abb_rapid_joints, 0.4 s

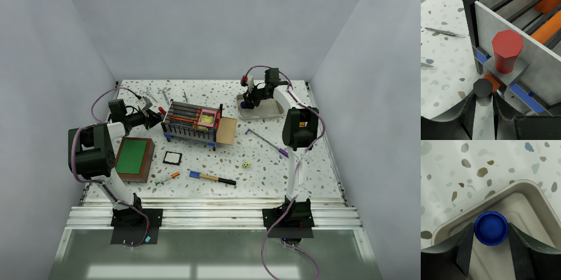R joints 4 140 120 -39 -43 -51, 559 -171 56, 33 69 -64, 91 -41 3, 43. L joints 12 107 56 15 64 33, 437 248 97, 54 -80 -27, -83 -56 1, 19. Camera -113 11 860, 49 0 -87, 0 -100 0
T_ROB_R: MoveAbsJ [3.8,140.4,120.0,-38.9,-42.5,-51.3], vmax, fine, tool0;
T_ROB_R: g_MoveTo 43.4;
T_ROB_L: MoveAbsJ [11.9,107.2,55.7,14.9,63.7,32.6], vmax, fine, tool0;
T_ROB_L: g_MoveTo 18.6;

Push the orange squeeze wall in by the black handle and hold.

T_ROB_R: MoveAbsJ [3.2,143.3,119.0,-36.2,-43.1,-51.0], vmax, fine, tool0;
T_ROB_R: g_MoveTo 0.0;
T_ROB_L: MoveAbsJ [9.3,106.1,52.9,19.8,62.0,29.8], vmax, fine, tool0;
T_ROB_L: g_MoveTo 0.0;
